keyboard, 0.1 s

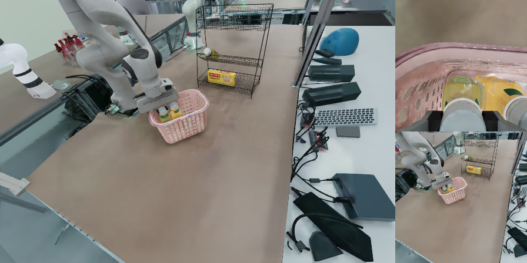R -242 501 606, 1 100 1, 89 -1 46, 38. Camera 655, -9 75 66, 99 12 0

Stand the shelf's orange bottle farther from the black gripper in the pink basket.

> z13
